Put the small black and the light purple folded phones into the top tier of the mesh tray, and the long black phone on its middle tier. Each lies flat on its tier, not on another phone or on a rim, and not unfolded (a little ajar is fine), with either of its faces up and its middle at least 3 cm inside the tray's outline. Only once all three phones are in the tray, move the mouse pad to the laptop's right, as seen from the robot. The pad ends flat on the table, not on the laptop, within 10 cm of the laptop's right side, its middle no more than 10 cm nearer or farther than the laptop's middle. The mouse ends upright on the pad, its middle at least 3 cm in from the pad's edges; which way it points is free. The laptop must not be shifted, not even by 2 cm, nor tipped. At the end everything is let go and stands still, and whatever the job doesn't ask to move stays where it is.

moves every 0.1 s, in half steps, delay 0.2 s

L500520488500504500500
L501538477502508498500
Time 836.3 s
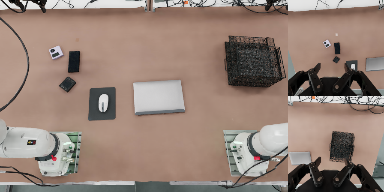C571 R644650407501600494600499502088e640584292 L373654410497600491600502495089e377586297

L501562463502512498500
L502572449503516495500
L502568440505518495500
L503566432505518495500
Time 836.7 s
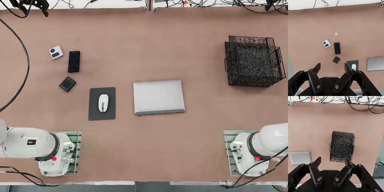C571 R644650407501600494600499502088e640584292 L373662409497599490600502491089e377586296

L502566428507518494500
L502568428507518493500
L502552438507516493500
L502554438507516493500
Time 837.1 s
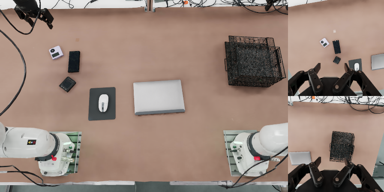C571 R644650407501600494600499502088e640584292 L373674401498600491599501484089e377584290

L502556440507516493500
L503566436507518493500
L503552444505514493500
L503554444505516493500
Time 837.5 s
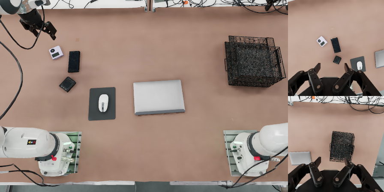C571 R644650407501600494600499502088e640584292 L373684394499600492597499476089e377582285

L501556445506516491500
L500562441506518491500
L499550447506514491500
L499552445507514493500
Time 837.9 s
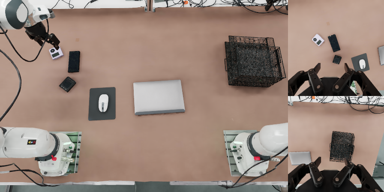C571 R644650407501600494600499502088e640584292 L374695388500600492595497469089e376582282

L501552445507516493500
L502560440507516493500
L502548449507514493500
L502550449507514493500
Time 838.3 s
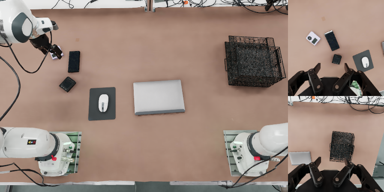C571 R644650407501600494600499502088e640584292 L374706381502600492593496463089e376582281

L502554451506516491500
L501562447506518491500
L501550455505514493500
L499556457505514493500
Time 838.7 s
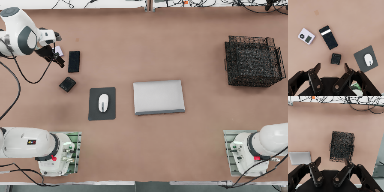C571 R644650407501600494600499502088e640584292 L374716374504600493590493456089e376582280

L503562463505514493500
L503574463505516493500
L500566469503514493500
L499566476501512494500
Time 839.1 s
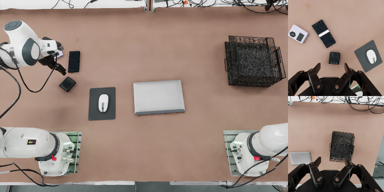C571 R644650407501600494600499502088e640584292 L374725368506600494586492450089e376582282

L499558484501512496500
L500554490501510496500
L500548492502510498500
L503540493504508497500
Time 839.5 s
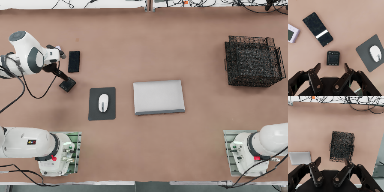C571 R644650407501600494600499502088e640584292 L374734364507599493584490446089e376583287

L503534495504506497500
L504526497
L504522497
L504520499
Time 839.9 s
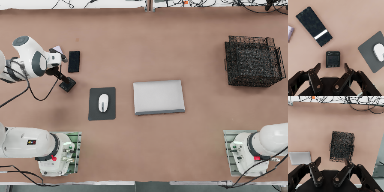C571 R644650407501600494600499502088e640584292 L374740363508599493582490444089e376584292

L504522499
L506522499
L506516501
L506510501
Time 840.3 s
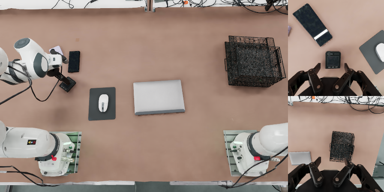C571 R644650407501600494600499502088e640584292 L373743363508599493582490444089e376585294

L506504501
L507502503
L507500503
L504500501
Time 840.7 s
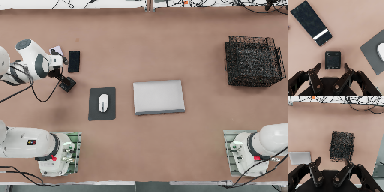C571 R644650407501600494600499502088e640584292 L373744363508599493582490444089e376586296

hold
hold
hold
hold
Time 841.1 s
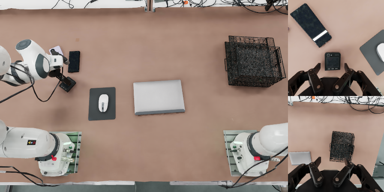C571 R644650407501600494600499502088e640584292 L374744363508599494581490443089e376586296

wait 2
L500516498
L499528494
L498538492
L501536494
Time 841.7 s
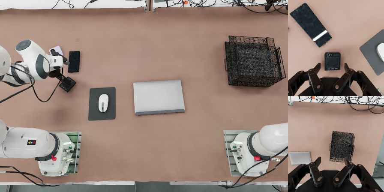C571 R644650407501600494600499502088e640584292 L374745363509599495581490443089e377586297

L502532498
L504528501
L505524505
L505522505
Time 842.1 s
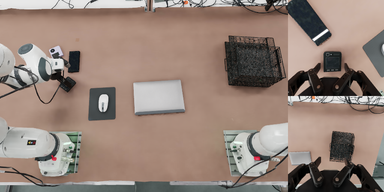C571 R644650407501600494600499502088e640584292 L373750361508600494582490443089e377588301

L506522507
L504522509
L504516509
L502510510
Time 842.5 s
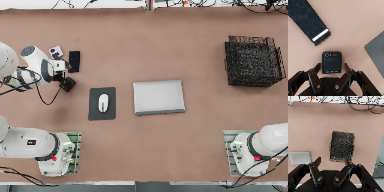C571 R644650407501600494600499502088e640584292 L374752361508600494581490443089e377589303

L502506512
L502502512
L502502512
L502502512
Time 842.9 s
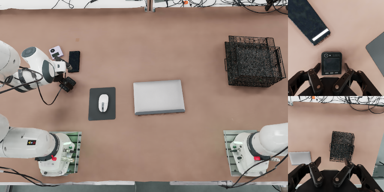C571 R644650407501600494600499502088e640584292 L374754361508600494581490443089e377590305

L502502510
L501502506
hold
hold
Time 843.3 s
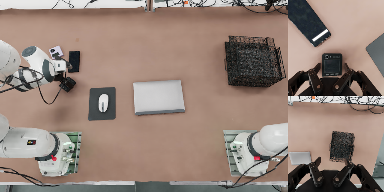C571 R644650407501600494600499502088e640584292 L374754362508600495581490443089e377590305

hold
hold
hold
hold
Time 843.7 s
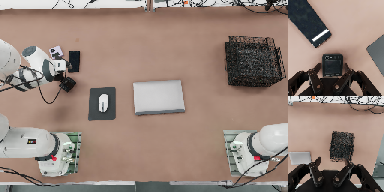C571 R644650407501600494600499502088e640584292 L374754362508600495581490443089e377590306

hold
hold
hold
L500498500500500500460
L500498498500500500460
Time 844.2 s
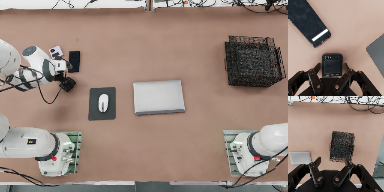C571 R644650407501600494600499502088e640584292 L374754362508599494581490443089e377590306

L500498498500500500460
L501502494498502500460
L500502498500502500460
L500502498500502500460
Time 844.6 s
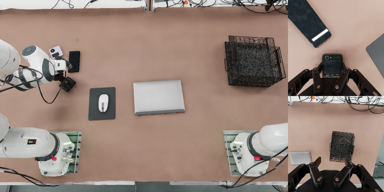C571 R644650407501600494600499502088e640584292 L374754362509599494581489443073e377590305

hold
hold
hold
hold
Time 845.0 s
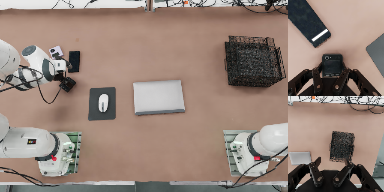C571 R644650407501600494600499502088e640584292 L374754362509599494581489442073e377590305

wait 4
L500482498
L502460498
L519430502500506500490
L534400507500512502490
L557392517502514502490
L574398522505514503490
L584414522505516503490
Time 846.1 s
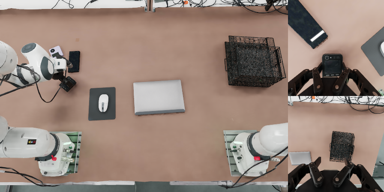C571 R644650407501600494600499502088e640584292 L378747363509599491577487438073e377588300

L562440514505510503490
L564456515503510504490
L569466519503510504490
L582468524503512504490
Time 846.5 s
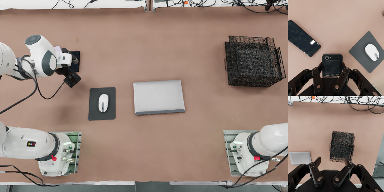C571 R644650407501600494600499502088e640584292 L389739364509599492572488431073e380585292

L568470523503510504490
L570476524503510504490
L573482526503510504490
L584486530503512504490
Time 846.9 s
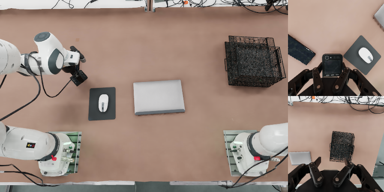C571 R644650407501600494600499502088e640584292 L400736366509599491566487426073e382585292

L567490527501508506490
L573494528501510506490
L576496532501510506490
L586498533501512504490
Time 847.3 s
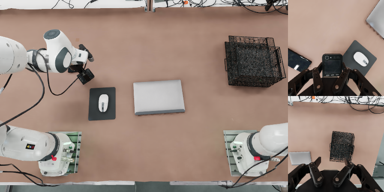C571 R644650407501600494600499502088e640584292 L411735368508599491561488422073e384585293

L570498531501510504490
L574498532501510504490
L578496533501510504490
L589496535501512506490
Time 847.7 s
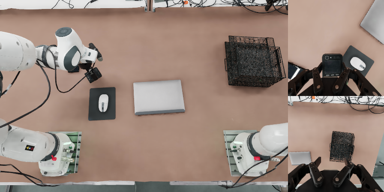C571 R644650407501600494600499502088e640584292 L422735370508599490555488417073e387587297

L571494530503508505490
L576496532503510504490
L578496531503510504490
L588496533503512504490
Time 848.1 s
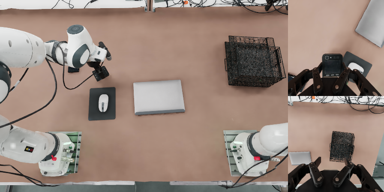C571 R644650407501600494600499502088e640584292 L434735373507599490549488414073e391589300

L571496530503510505490
L578496531503510505490
L580498533501510506490
L591496537503512505490
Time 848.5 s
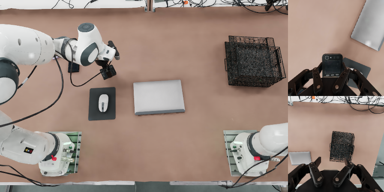C571 R644650407501600494600499502088e640584292 L445735375507599490542488410073e394592304

L574496532503508504490
L578498533503508504490
L580498533503510505490
L591496537503512505490
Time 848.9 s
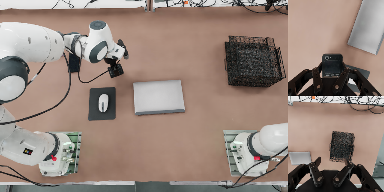C571 R644650407501600494600499502088e640584292 L456735377506599489536487408073e398595308

L576496532503508505490
L580498533503510505490
L582500534505510505490
L593498538505512505490
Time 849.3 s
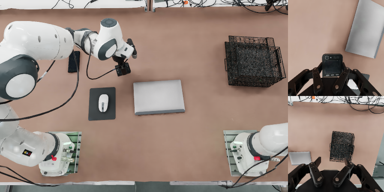C571 R644650407501600494600499502088e640584292 L467735379505599488529487405073e402599312

L576498533505508503490
L580498533503508504490
L584500534505510505490
L593498538505514505490
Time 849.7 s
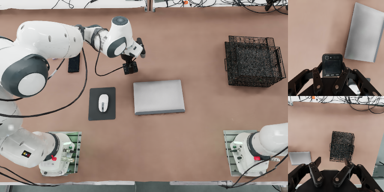C571 R644650407501600494600499502088e640584292 L478735382505599488522487403073e407604315

L578498533505510505490
L582504534505510505490
L587510535505512505490
L595512538505514503490
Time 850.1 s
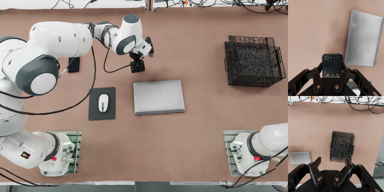C571 R644650407501600494600499502088e640584292 L489735384503599487515487402073e412610319

L580510533505510503490
L580522533505512503490
L579532535505514503490
L583538536507516503490
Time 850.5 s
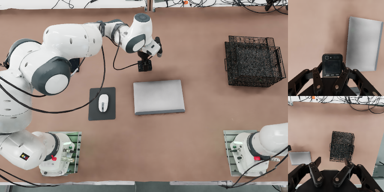C571 R644650407501600494600499502088e640584292 L500737386502599487510487401073e418619322

L570532533507512503490
L557538529507510503490
L542540526507508503490
L531538524507506503490
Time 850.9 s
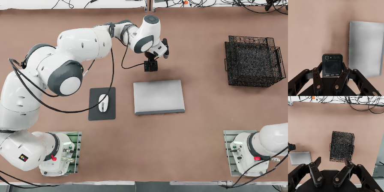C571 R644650407501600494600499502088e640584292 L509743388502599487503487401073e423628324

L527532521507506503490
L524526520507504505490
L520518518507504505490
L517514515507502505490
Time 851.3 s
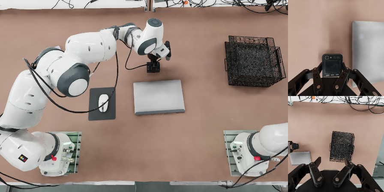C571 R644650407501600494600499502088e640584292 L512749389502599487501487401073e426635326

L513514516507502505490
L509514514507502505490
L509516514507502505490
L509512514507502505490
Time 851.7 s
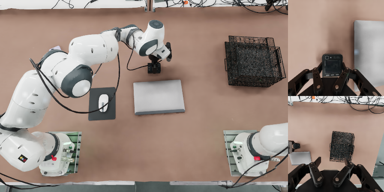C571 R644650407501600494600499502088e640584292 L513752390502599486500486401073e427638326

L509506514507502505490
L509500514509502502490
L509500513507502505490
L509500513507502505490
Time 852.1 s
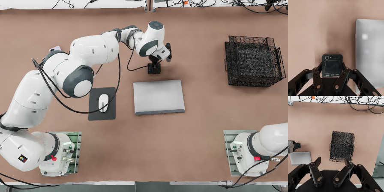C571 R644650407501600494600499502088e640584292 L513753390502599486500486401073e428640327

L509500513507502505490
L508500511507500503490
L506500507
L501500506
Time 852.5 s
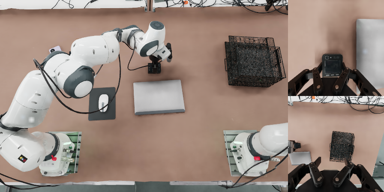C571 R644650407501600494600499502088e640584292 L514753391501599488499488401073e428641326

L497498505
L496498503
hold
hold
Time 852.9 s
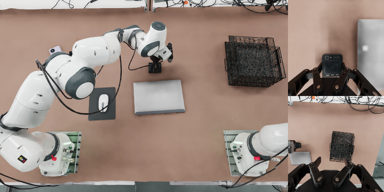C571 R644650407501600494600499502088e640584292 L514753392500599489500489401073e429641326

hold
hold
L500498498500500500516
L500498498500500500516
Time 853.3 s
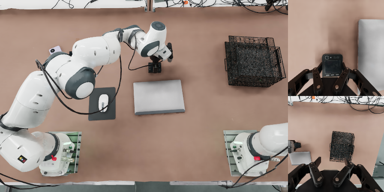C571 R644650407501600494600499502088e640584292 L514753392500599489500489401073e429642326

L500498498500500500516
L500498498500500500510
L497500496
L497502495
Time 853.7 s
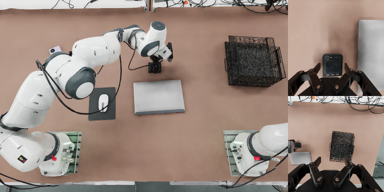C571 R644650407501600494600499502088e640584292 L515753392500599490500490401088e429641326

L497502495
L497502495
L497502496
L497502496
L497502496
R483510497500494500500 L495480497
R467522497500488500500 L496458499500496500500
R442536494500480502500 L480434502500488500500
R425548491502474502500 L464418503500480500500
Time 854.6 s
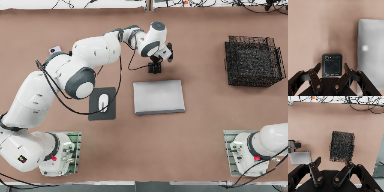C571 R643651407501600494600499503088e639584292 L515752392500599490501490401088e428639326

R431544490502476502500 L456426503498480500500
R430544486502476502500 L435438503496476501500
R429542484503474504500 L421450502494472499500
R425544483503472504500 L411458502493468497500
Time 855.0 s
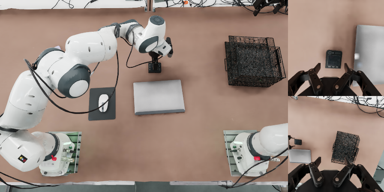C571 R632658407501600494599500514088e638584291 L511741394500600492510492401088e425631325

R443532483503478504500 L433472499495476495500
R439532482503478504500 L431478502497474495500
R435534483503476504500 L427484501497472495500
R425540481503472505500 L419486504497468495500
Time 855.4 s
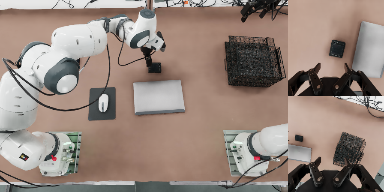C571 R622665406501600494597500525088e636584291 L498736396500600491523491403088e419622324

R439530482501478504500 L437488503497474495500
R437534482501478506500 L434488505496474493500
R434536485501476506500 L432490506498472492500
R422544487501472506500 L422490508498468492500
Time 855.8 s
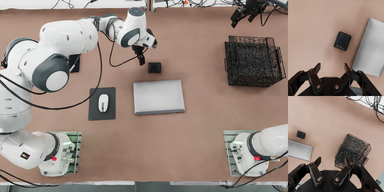C571 R613670404502600494593500536088e635584291 L487735397500600491536491407088e413615323

R436536488501478506500 L440492506498474492500
R433540491499478506500 L436490507499472494500
R429542492499476506500 L434490507499470494500
R421548492499474506500 L425490511499468494500
